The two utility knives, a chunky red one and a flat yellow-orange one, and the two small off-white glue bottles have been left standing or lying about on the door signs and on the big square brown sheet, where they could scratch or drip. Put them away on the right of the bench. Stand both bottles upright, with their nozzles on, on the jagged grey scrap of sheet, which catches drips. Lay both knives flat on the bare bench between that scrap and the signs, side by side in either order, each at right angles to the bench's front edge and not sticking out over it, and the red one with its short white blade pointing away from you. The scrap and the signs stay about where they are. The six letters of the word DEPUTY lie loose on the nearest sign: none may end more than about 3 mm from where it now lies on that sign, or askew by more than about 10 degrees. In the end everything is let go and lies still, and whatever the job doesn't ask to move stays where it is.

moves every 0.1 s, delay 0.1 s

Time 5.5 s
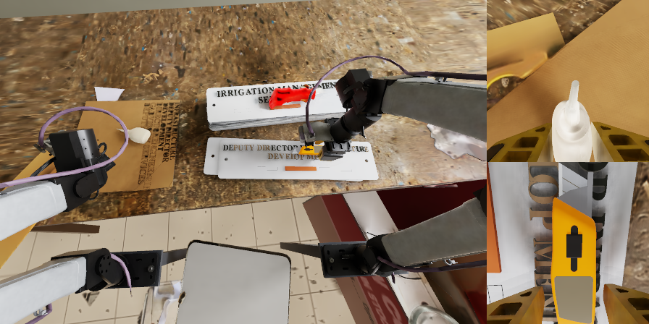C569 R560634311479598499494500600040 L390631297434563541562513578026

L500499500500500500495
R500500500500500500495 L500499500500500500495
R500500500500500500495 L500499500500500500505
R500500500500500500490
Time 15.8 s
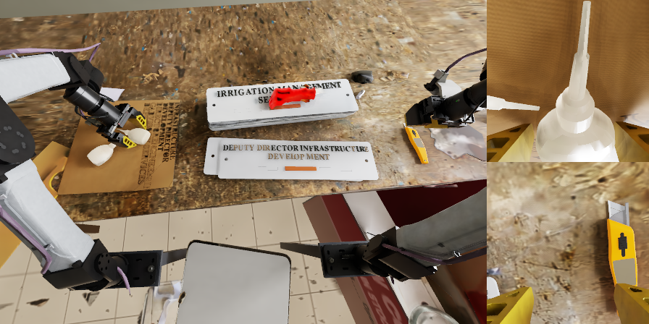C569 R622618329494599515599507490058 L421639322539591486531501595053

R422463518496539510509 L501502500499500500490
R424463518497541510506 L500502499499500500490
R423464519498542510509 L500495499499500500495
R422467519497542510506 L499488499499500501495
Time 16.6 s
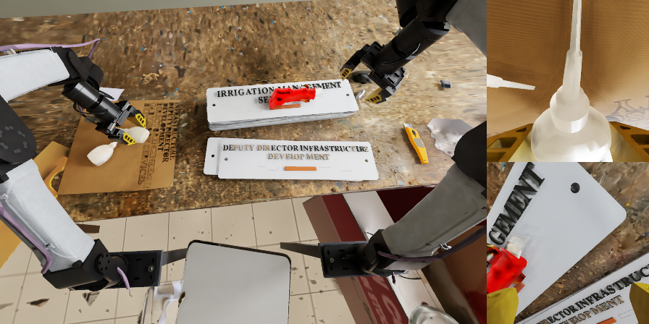C569 R572602345488598516567520429076 L422635322539591485531503595049

R424497518492540513500 L499464498
R428495518493539512500 L498470498
R444496514494533510500 L498474499503500501500
R457498508495527507500 L498475500504500501500
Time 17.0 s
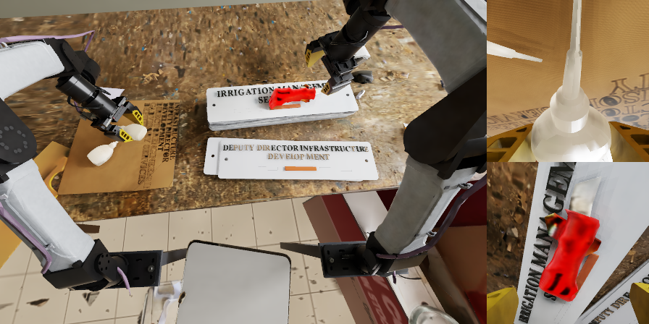C569 R549602353482597517537523410076 L422632321540590482531505595049

R477499500495518504500 L498475502505500501500
R490499498497511502500 L497476503505500501500
R497498497498506501500 L497478503505500501500
R498498497 L498484502504500501500
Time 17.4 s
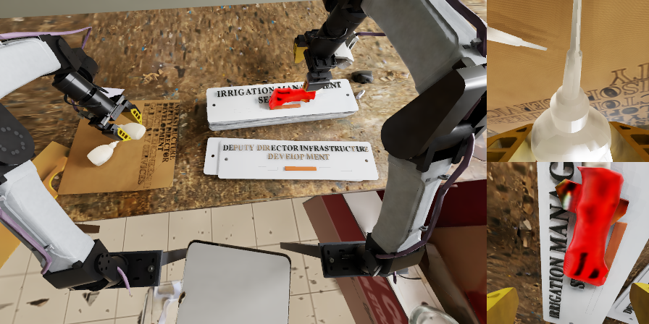C569 R543602354481597516522520405076 L422627322539591485531503595049

R498498497 L499493500
R498498498
R498498498 L499504500
R498498499 L499504500
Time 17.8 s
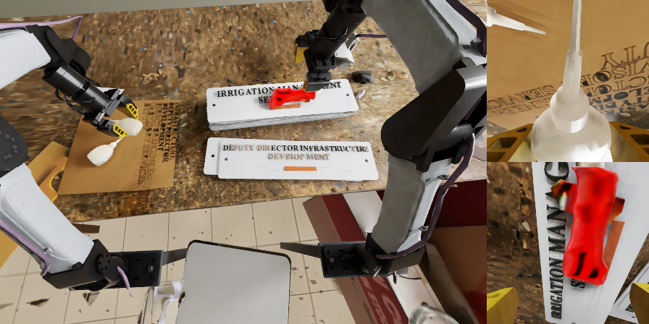C569 R543602353481597515521519404076 L422625322539591486531501595049

R498498499 L500504500
R498498499 L500504500
R498498500 L500504500
R499498500 L500504500
L500504500
L500504500
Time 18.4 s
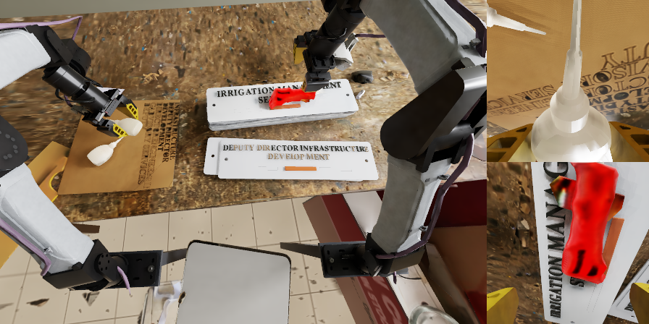C569 R543602353481597515521519404076 L422625322539591486531501595049

L500504500
R500512500496500499500 L502503501505505502500
R500524500492501497500 L505502501511509504500
R499538500489501496500 L507500502519514506500
R499551498485501495500 L510491506528518508500
R499549496486501495500 L510484514535521509500
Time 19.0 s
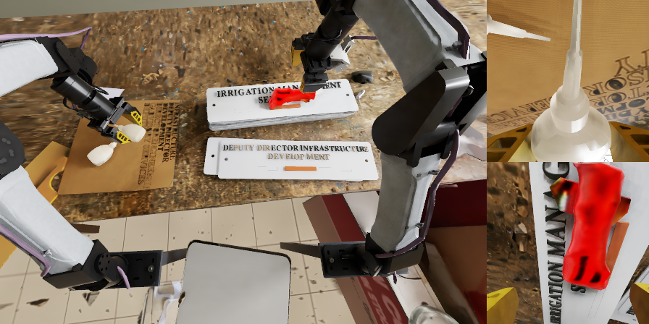C569 R542607354483598511521515403076 L423629319536593488538497592049

R498540496490501496500 L508484519538522510500
R499527496493501497500 L507488521538523511500
R499520496495501498500 L507491521538523511500
R500517497496501499500 L508490523538523511500
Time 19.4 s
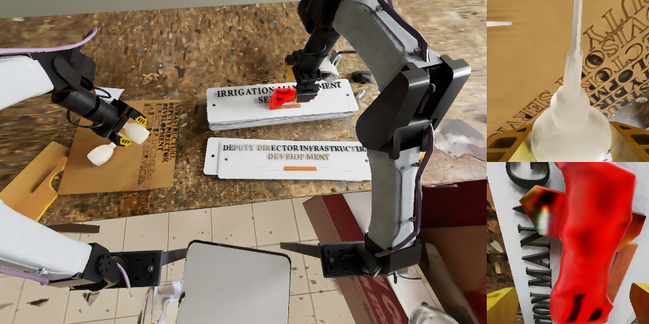C569 R541617354486599503521506402076 L427628318528596509558476578049

R501516498496501499500 L509487525539523511500
R501515498497500499495 L509484527541524511500
R501514497497500499495 L509483527541524511500
R501514498497500499490 L510481527542524510500
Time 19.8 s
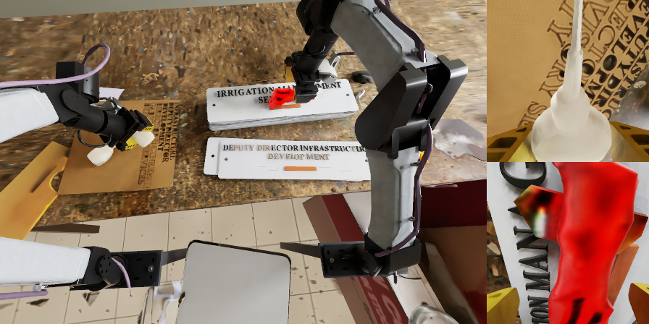C569 R541618354486599502521505402072 L430630318524592532577462551049

R501514497497500499490 L511479528542524510500
R501511498497500499490 L513477528543525510500
R501509498498500499490 L515474529544526509500
R501505499499500499490 L516472529545526509500
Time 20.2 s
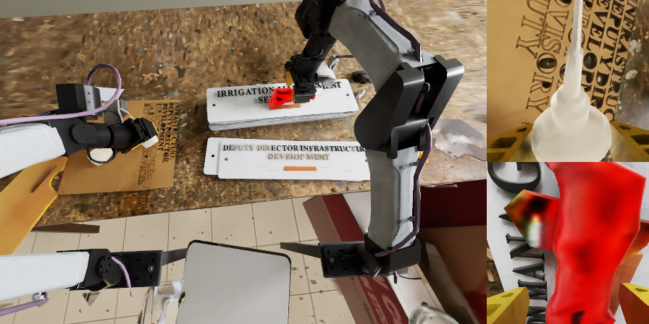C569 R541621353486599500521503402059 L431632319525584549588459525049

R501501500500500500490 L517470528546527509500
R501493499501500500490 L518468527547527509500
R501485497502500500495 L518465526547527509500
R502472494505500501495 L518466525547527509500
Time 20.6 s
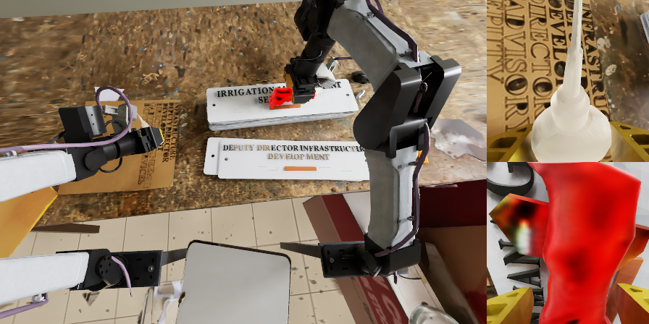C569 R541622353487599499521502402055 L436633322535566567592464487049

R503459491508500502495 L518469522546527509500
R504452489509500503505 L516473519544525509500
R503446493512500504500 L516474517542523508500
R501452500512500504500 L513478515537519507500
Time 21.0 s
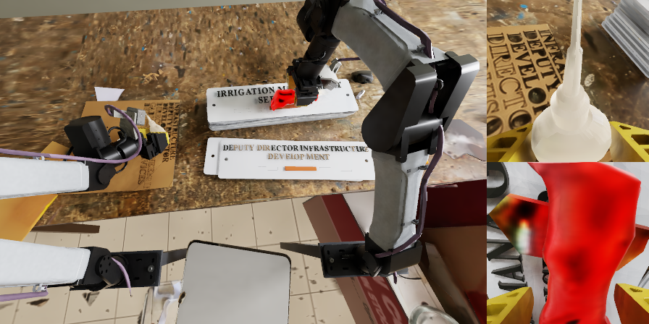C569 R542617349487599500521503402055 L439634325547548574588478458049

R500463502510500503500 L511486511531515505500
R500473503507500503500 L507492507523510503500
R500478502506500502500 L505498504517506502500
R500478502506500502500 L503502501511504501500
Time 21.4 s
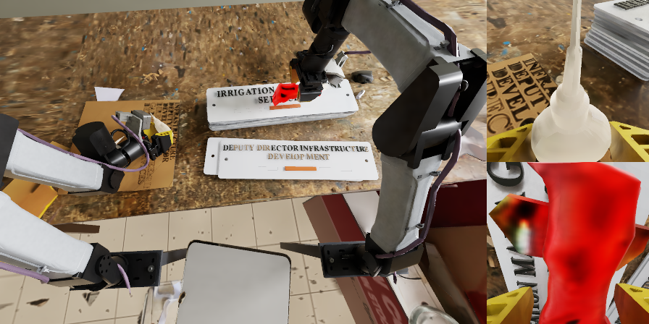C569 R542613349486599503521506402055 L442634328554535577584490446049

R500478502506501502500 L502505500507502501500
R500479502506501502500 L501505498503501501500
R500482501505500502500 L500505497
R500489501503500501500 L500505497
